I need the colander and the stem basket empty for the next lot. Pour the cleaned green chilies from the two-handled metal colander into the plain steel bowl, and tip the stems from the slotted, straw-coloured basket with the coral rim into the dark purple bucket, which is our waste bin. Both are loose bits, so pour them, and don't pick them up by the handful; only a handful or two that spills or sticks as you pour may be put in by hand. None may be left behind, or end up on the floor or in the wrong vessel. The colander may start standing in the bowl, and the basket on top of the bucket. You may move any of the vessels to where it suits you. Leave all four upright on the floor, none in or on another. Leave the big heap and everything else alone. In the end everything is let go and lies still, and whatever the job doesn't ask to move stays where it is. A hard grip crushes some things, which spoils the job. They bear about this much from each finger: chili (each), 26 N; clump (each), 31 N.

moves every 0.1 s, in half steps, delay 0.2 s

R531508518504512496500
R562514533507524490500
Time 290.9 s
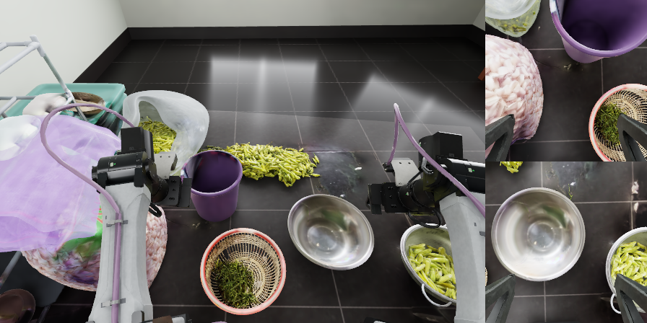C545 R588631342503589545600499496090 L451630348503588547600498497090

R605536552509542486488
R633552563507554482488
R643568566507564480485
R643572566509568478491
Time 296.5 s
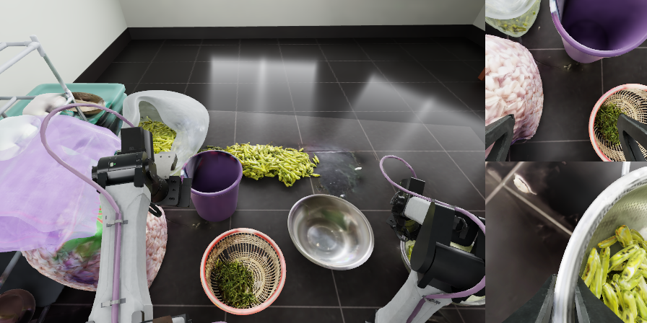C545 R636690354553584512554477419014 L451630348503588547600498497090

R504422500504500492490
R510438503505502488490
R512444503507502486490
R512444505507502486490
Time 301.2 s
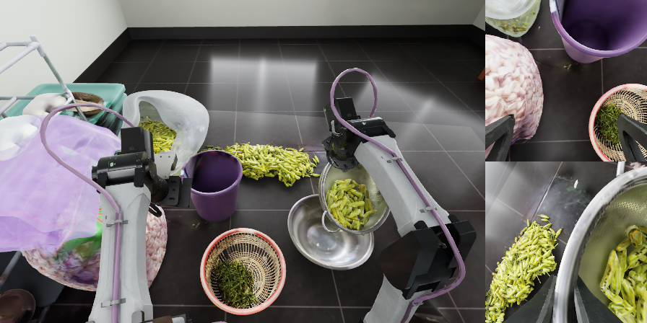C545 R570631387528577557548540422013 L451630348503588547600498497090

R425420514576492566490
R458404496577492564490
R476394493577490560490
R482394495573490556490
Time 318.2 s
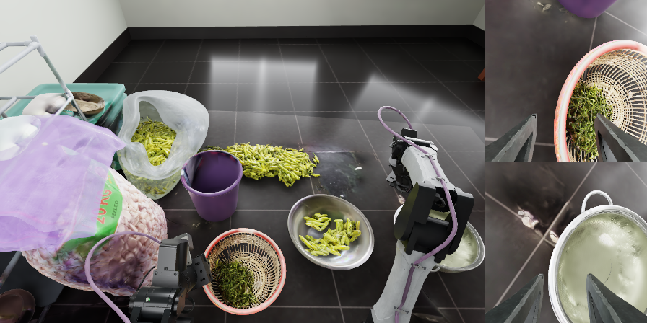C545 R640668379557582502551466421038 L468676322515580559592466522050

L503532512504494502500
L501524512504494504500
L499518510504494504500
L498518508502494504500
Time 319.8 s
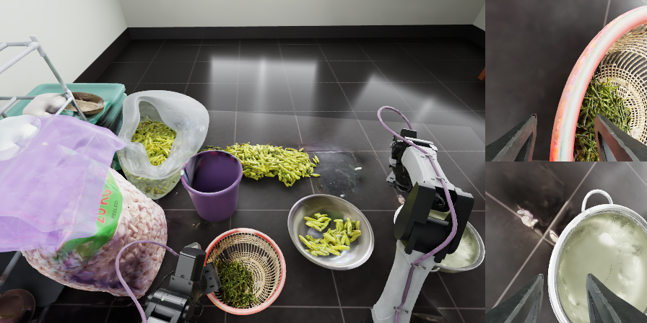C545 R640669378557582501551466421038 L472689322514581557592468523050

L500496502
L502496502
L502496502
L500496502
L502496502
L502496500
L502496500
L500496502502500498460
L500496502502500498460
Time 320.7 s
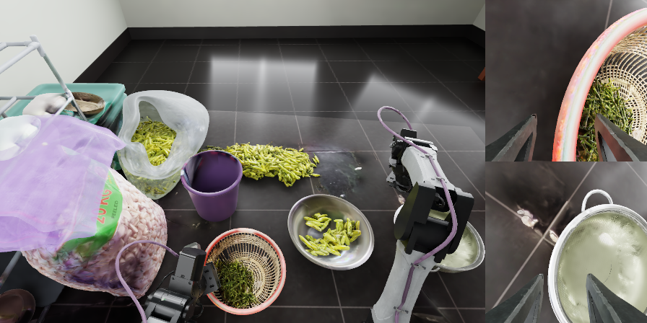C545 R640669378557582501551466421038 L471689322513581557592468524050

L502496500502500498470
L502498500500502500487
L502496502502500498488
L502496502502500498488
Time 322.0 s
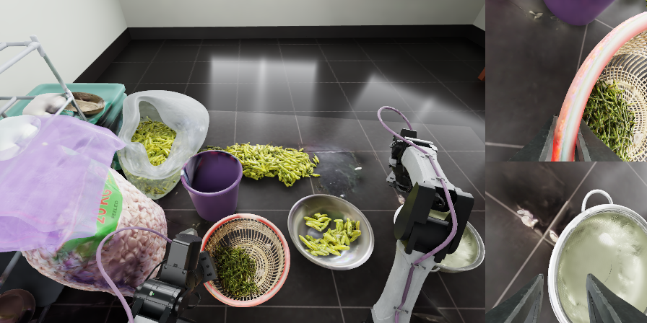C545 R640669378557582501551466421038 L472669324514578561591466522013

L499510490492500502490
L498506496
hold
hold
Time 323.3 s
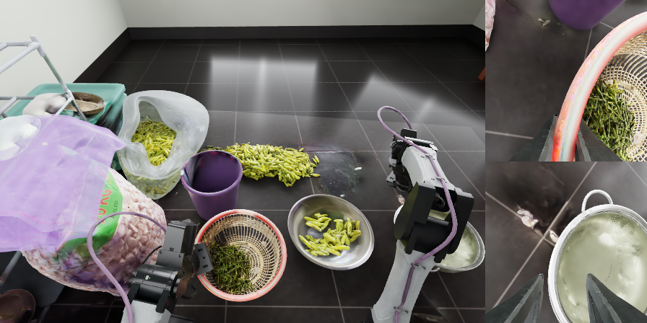C545 R640669379557582502551466421038 L468662326509582557594473523013

L476400545497514518490
L476404545497514520490
L473408549497514520490
L469410550499514522490
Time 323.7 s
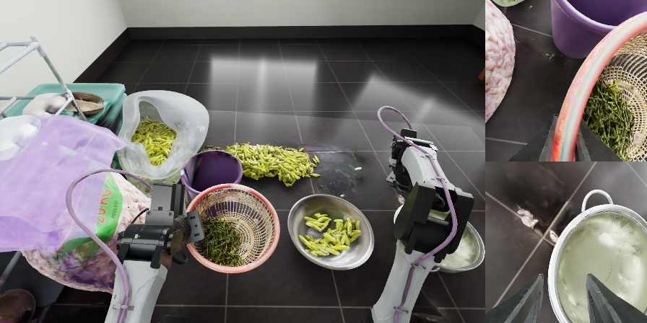C545 R640669379557582502551466421038 L463643337503581558596482520013

L463412560501514526490
L460418568500514530490
L456430580500514534490
L453438588502514536490
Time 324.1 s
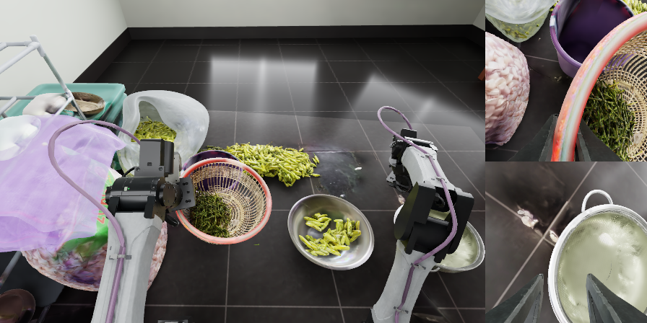C545 R640669379557582502551466421038 L458626349498580560599492515013

L449446593504514540490
L449446597506514542490
L448450605508516544490
L448452613511516547490
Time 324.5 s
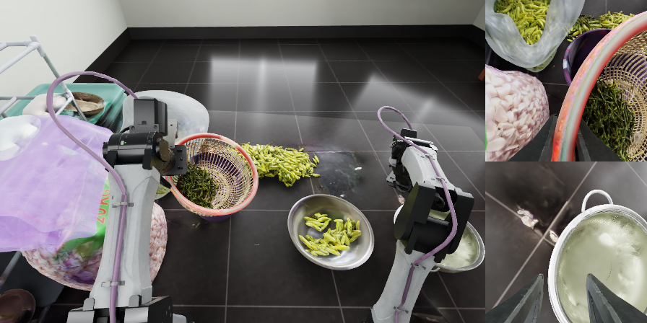C545 R640669379557582502551466421038 L451614365489576563599508508013

L449456619515518551490
L451452627521518555490
L456440636531518560490
L458428640539520564490
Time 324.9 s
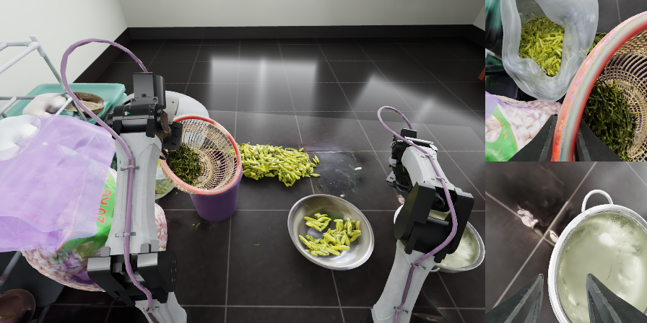C545 R640669379557582502551466421038 L444608384479570568596528500013

L471420625546520569490
L484414609550520569490
L508420571552518567490
L530424538551518563490
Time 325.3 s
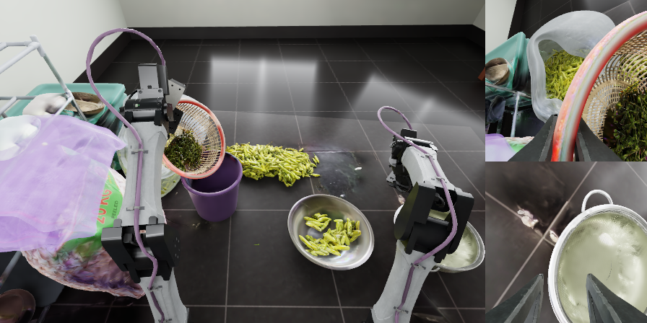C545 R640669379557582502551466421038 L439603403470553579584554495013

L552422503551518555490
L561404481555518549490
L558414473552514543490
L552422471550512537490
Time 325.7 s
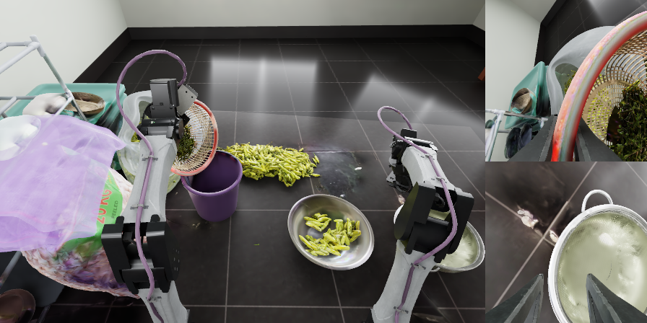C545 R640669379557582502551466421038 L442604410468534589565576494013

L548428467548510533490
L548432463546510531490
L550434457545508528490
L551436451545508528490
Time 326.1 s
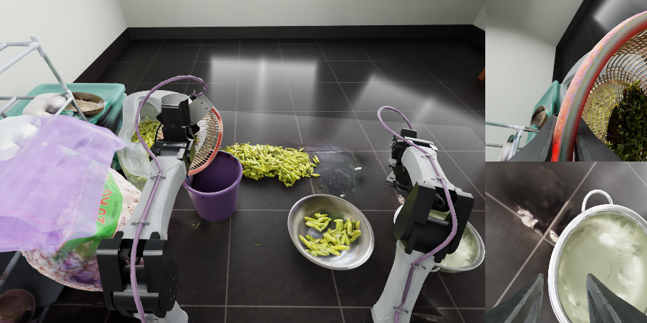C545 R640669379557582502551466421038 L450602406473516595551586500013

L551436445545510526490
L549436443547510525490
L549434439549510525490
L552434437549512525490
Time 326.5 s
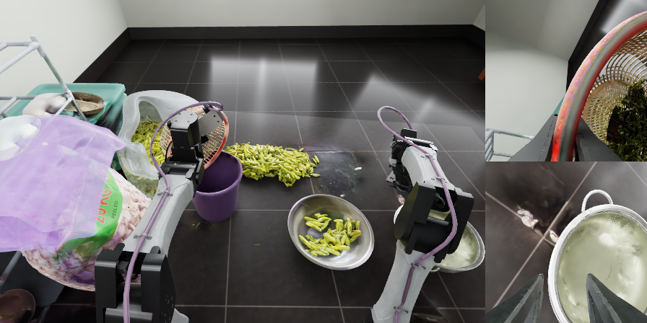C545 R640669379557582502551466421038 L458603402478502598538592507013

L552436433547512523490
L550438429547512523490
L550440427547514523490
L550446425547514523490
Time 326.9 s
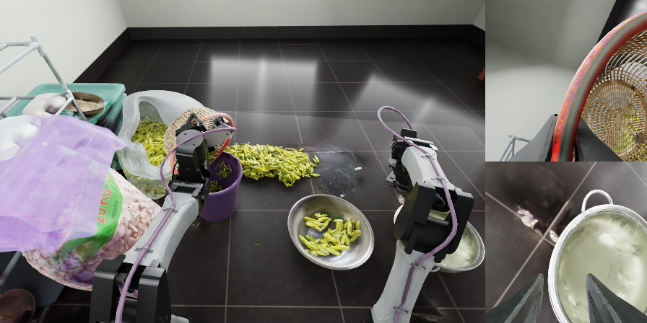C545 R640669379557582502551466421038 L465601395484487598528595517013

L548450423547514523490
L546454420547516521490
L544456420547516521490
L543456418547516521490
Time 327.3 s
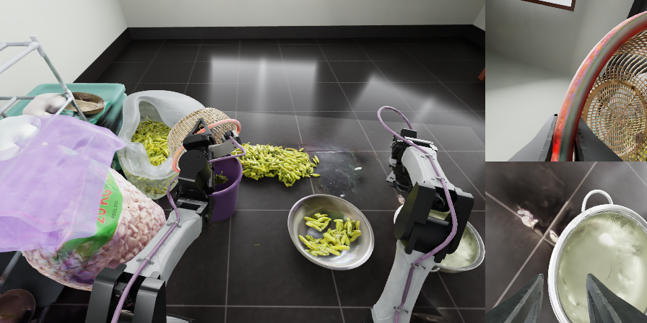C545 R640669379557582502551466421038 L472600388493472596518594529013

L541458416549518521490
L539462414549518521490
L537468414547518519490
L535474416545516519490
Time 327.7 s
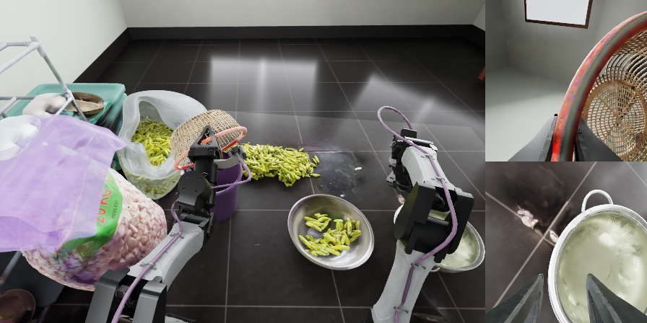C545 R640669379557582502551466421038 L477600380504458591511590541013

L528484429535514514490
L521494443527512512490
L516494459520508507490
L512494471514506505490
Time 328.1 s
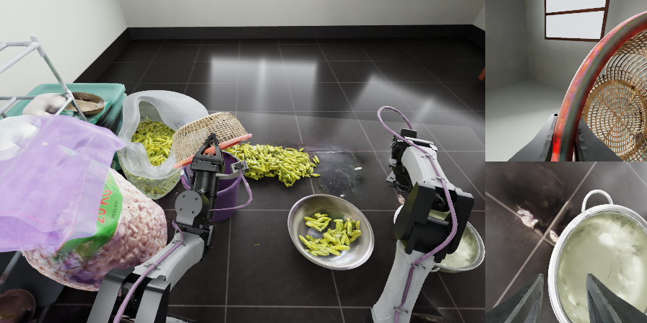C545 R640669379557582502551466421038 L480600373513447583507584553013

L509494476510504503490
L507498482508504502490
L507502484506502502490
L507502484
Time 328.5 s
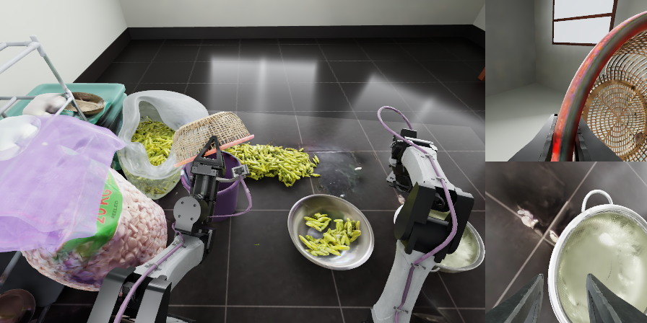C545 R640669379557582502551466421038 L481599370516443580507582557013

L505502488
L504500492
L504498494
L502498496
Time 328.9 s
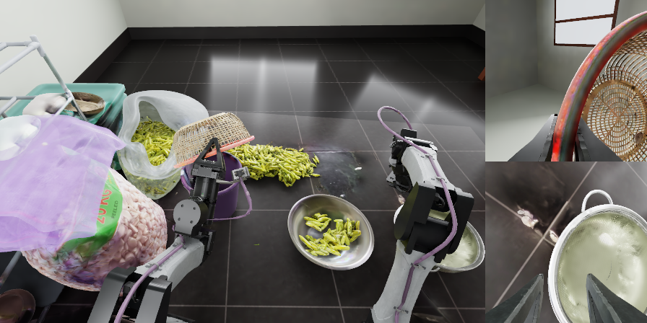C545 R640669379557582502551466421038 L482599369517442579506581558013

hold
hold
hold
L487508519485498489490
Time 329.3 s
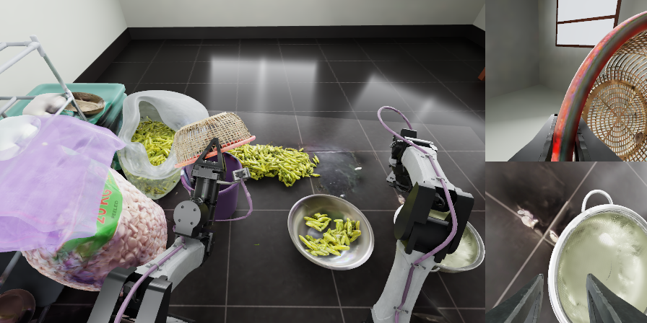C545 R640669379557582502551466421038 L482599368517441579506580559013

L476516537471496478490
L459512552458492462490
L445500557451488447490
L435486549447484437490
L430486538444482431490
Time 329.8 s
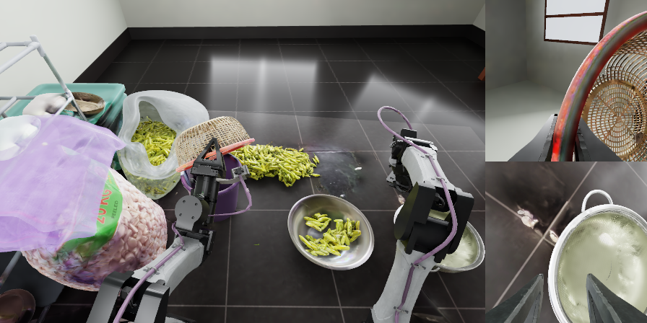C545 R640669379557582502551466421038 L480601372512450586512586549013

L431498522440480429490
L435512512438480426490
L442532497436480426490
L447544483436480426490
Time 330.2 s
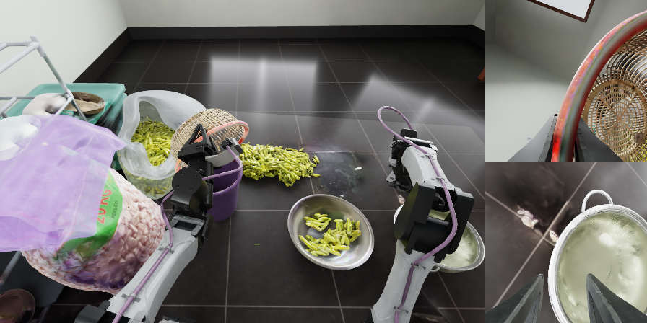C545 R640669379557582502551466421038 L472594376493468595537587532013

L454554463438480426490
L459560450438480426490
L466564434440480425490
L472566424442480425490
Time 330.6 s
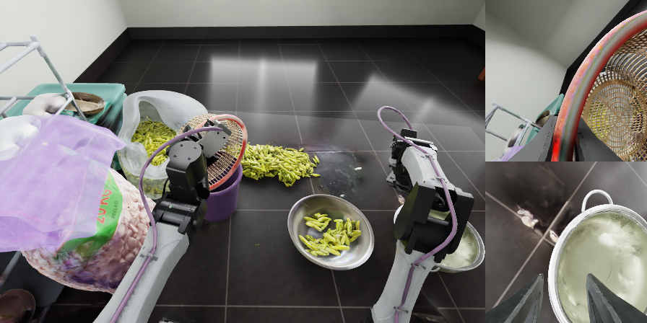C545 R640669379557582502551466421038 L465596374481499598563576513013

L479576415444478425490
L485582411446480425490
L493600407448482425490
L499614406448482423490
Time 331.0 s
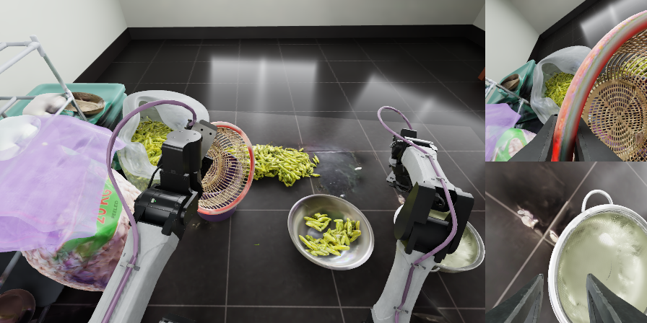C545 R640669379557582502551466421038 L463602365479530593585553502013

L505624406450482427490
L511634408452484429490
L517646415451486435490
L518646421455488437490
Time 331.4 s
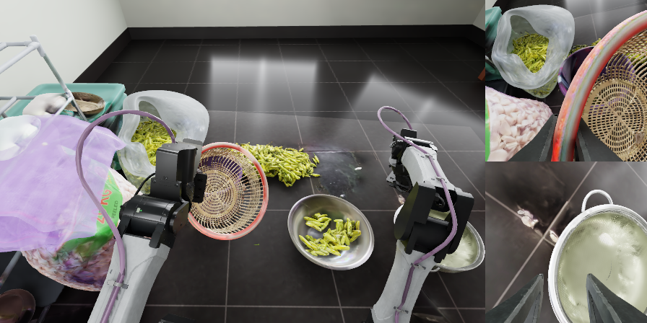C545 R640669379557582502551466421038 L463616353488555583598522500013

L522640427459488442490
L526636431463490444490
L527632437467490450490
L527632445470490454490
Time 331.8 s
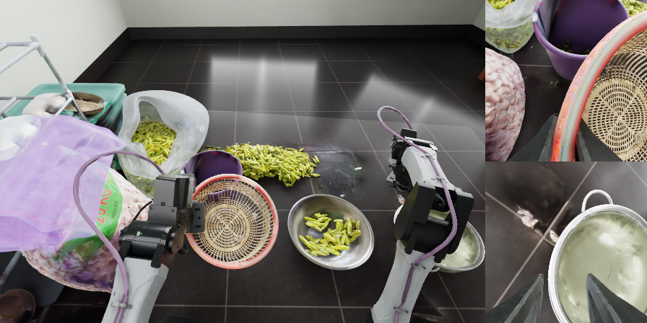C545 R640669379557582502551466421038 L464640341501573568600495504013

L524626455478490463490
L520622465486490469490
L513606477493492478490
L509592486497494484490
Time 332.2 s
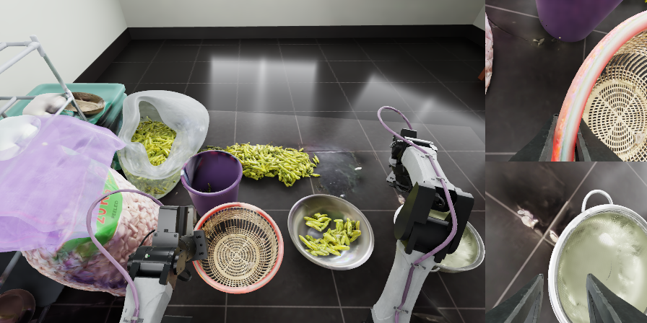C545 R640669379557582502551466421038 L467663331513582556597478510013

L506570496501494488490
L506560502501496490490
L504546502500496492490
L502540502500496494490
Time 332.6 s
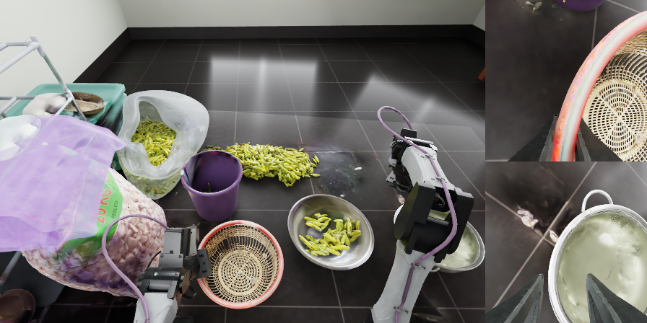C545 R640669379557582502551466421038 L468680328517583553596473512013

L502534498498496494490
L502534492494494494490
L502522492494496494490
L500512494494496494490
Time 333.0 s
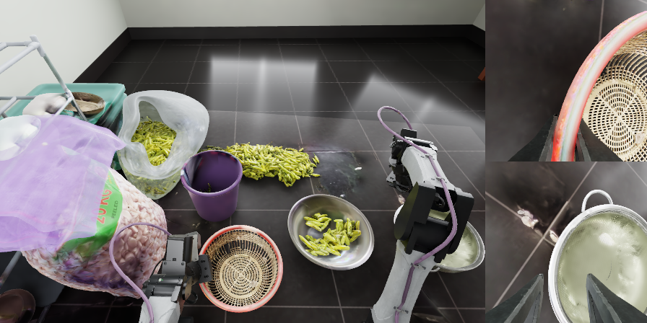C545 R640669379557582502551466421038 L469687328517582554595473512013

L502504496496496496490
L500506494494496496490
L500506492494496496490
L501508490492496496490
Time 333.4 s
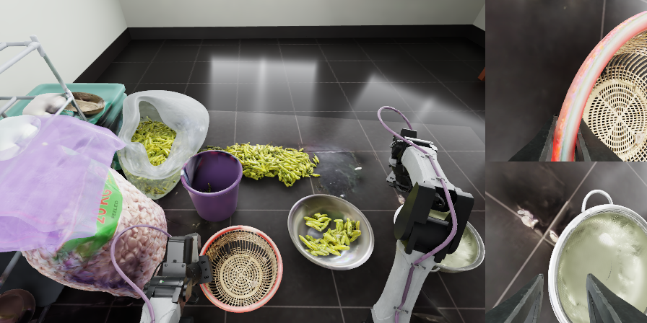C545 R640669379557582502551466421038 L469688328517582555595472512013

L501506490494496496490
L501506490494498496490
L500506492494498498490
L500506492
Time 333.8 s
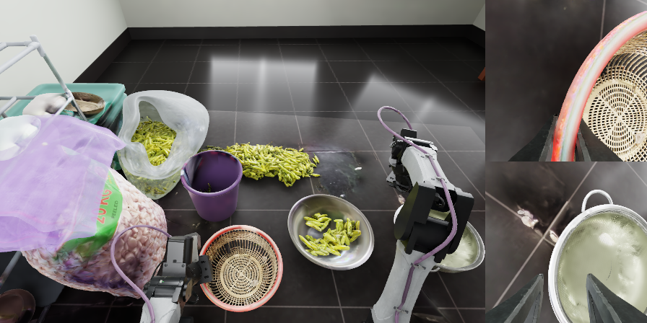C545 R640669379557582502551466421038 L469688328518582555595471513013

L502504494
L502502496
hold
hold
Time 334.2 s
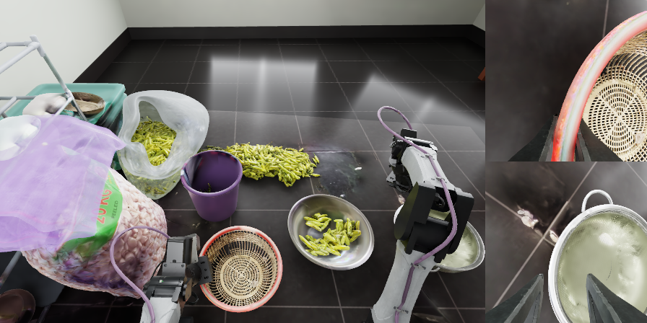C545 R640669379557582502551466421038 L469689327518583553594470515013

hold
hold
L500500502500500500535
L500500502500500500535
L498500502500500500526
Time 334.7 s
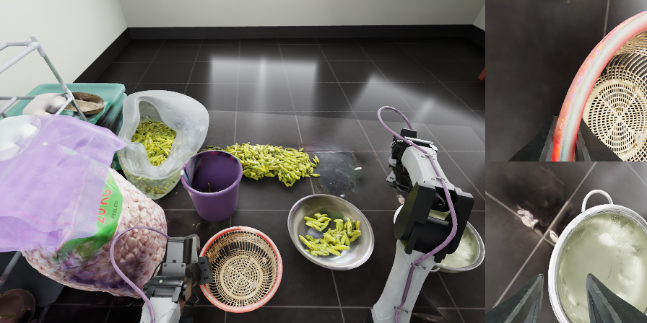C545 R640669379557582502551466421038 L469689327518583553594470515017

hold
L498498502
hold
L486454501
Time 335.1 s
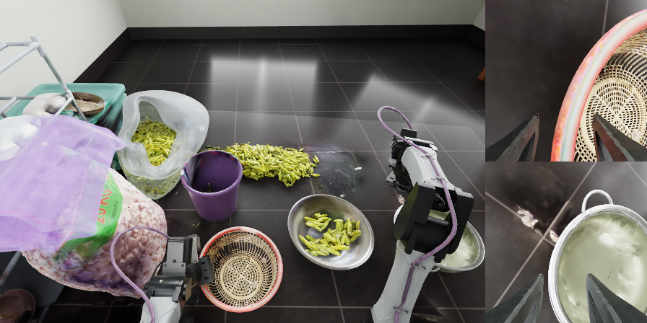C545 R640669379557582502551466421038 L469689327519583553594469515047

L474410501
L476368501
L484358491
L499418476492508502500
L502476468484506501500
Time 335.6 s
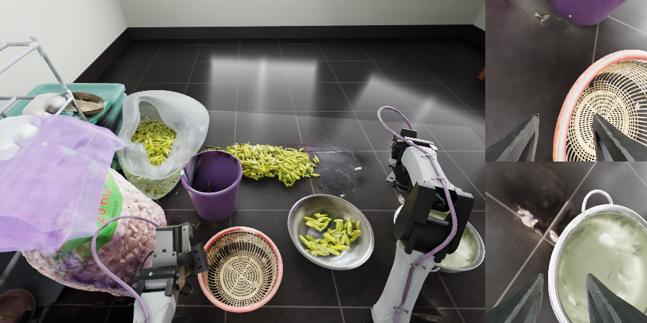C545 R640669379557582502551466421038 L465673330517580558594469516047

L504516466482506499500
L503516474486504499500
L503508484492504500500
L501504488
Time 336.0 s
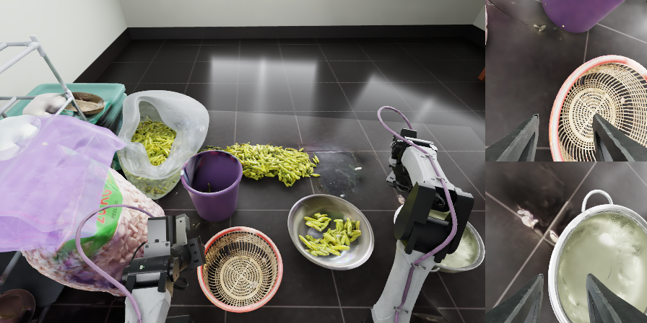C545 R640669379557582502551466421038 L465665328518581555594470515047

L500502492
L500500496
hold
hold
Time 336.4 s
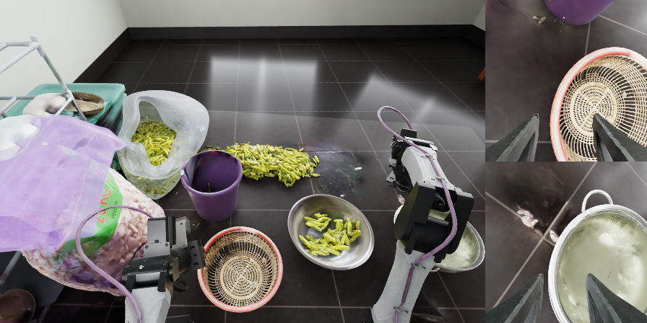C545 R640669379557582502551466421038 L465666327518583553594470515047

L500496502
L500496502
L500496502
L500496502
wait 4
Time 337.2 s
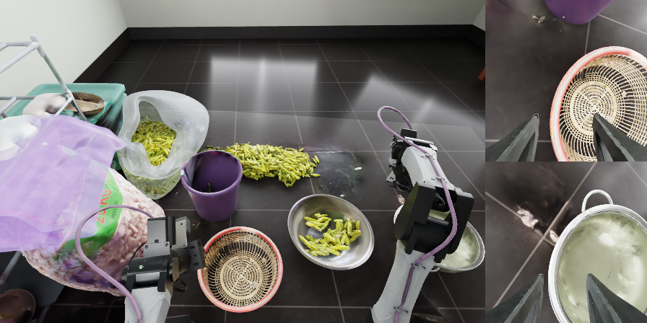C545 R640669379557582502551466421038 L465666327519583553594470514047

hold
hold
hold
hold
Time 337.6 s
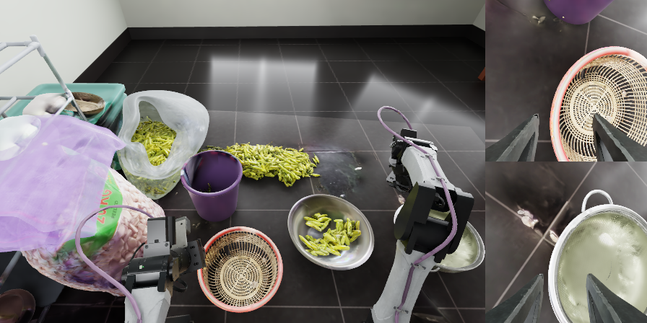C545 R640669379557582502551466421038 L465666327519583553594470514047

hold
hold
hold
hold
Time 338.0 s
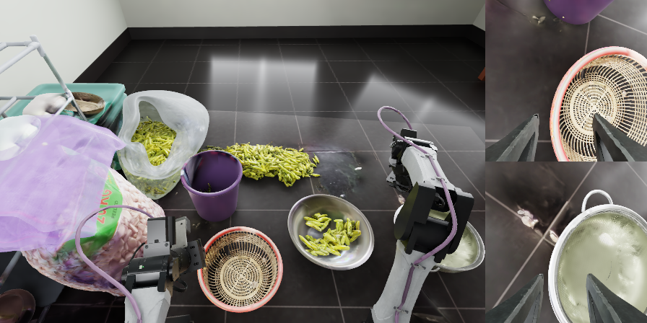C545 R640669379557582502551466421038 L465666327519583553594470514047

hold
hold
hold
hold
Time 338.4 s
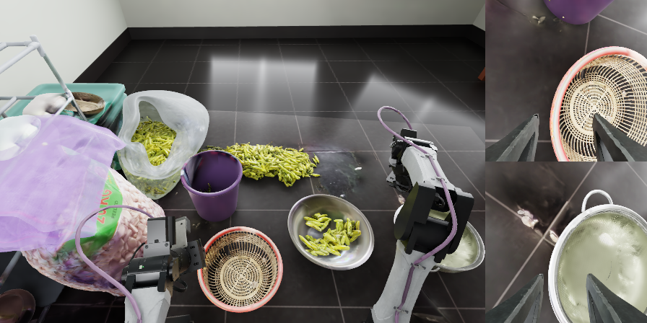C545 R640669379557582502551466421038 L465666327519583553594470514047

done
